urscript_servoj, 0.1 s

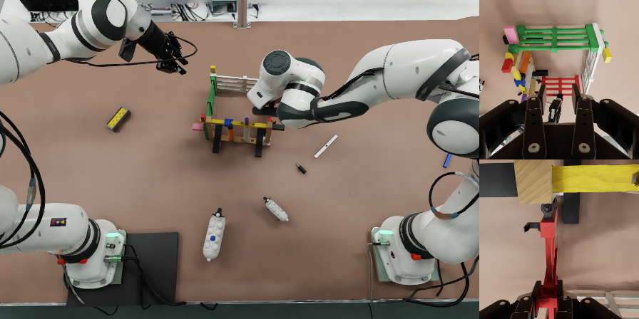R joints 29 26 17 -111 -34 141 -104, 486 -94 119, 25 -7 -96, 11 99 -4, 22. L joints 3 7 -25 -117 -34 126 -86, 521 209 285, -7 -51 -86, 99 -13 0, 36. Camera -85 30 1055, 34 0 -94, -1 -100 0
servoj([0.5047, 0.4618, 0.2885, -1.9437, -0.5901, 2.4622, -1.8238]) # right
rq_move(191) # right
servoj([0.0439, 0.1166, -0.4444, -2.0391, -0.5877, 2.2073, -1.4937]) # left
rq_move(152) # left

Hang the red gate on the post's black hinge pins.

servoj([0.4998, 0.4579, 0.2892, -1.9523, -0.5881, 2.4784, -1.8337]) # right
rq_move(145) # right
